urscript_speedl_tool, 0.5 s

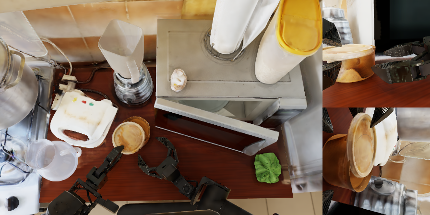R -66 1050 213, -65 23 73, 73 -11 68, 91. L -152 1014 185, 55 21 80, -12 98 -18, 27. Camera 1084, 0 94 33, 100 0 0

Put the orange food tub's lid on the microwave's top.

speedl(in_tool([0.032, 0.004, -0.039, 0.03, -0.13, -0.73]), a=5) # right
rq_move(81) # right
speedl(in_tool([0.000, -0.027, -0.003, 0.01, 0.00, 0.01]), a=5) # left
rq_move(255) # left
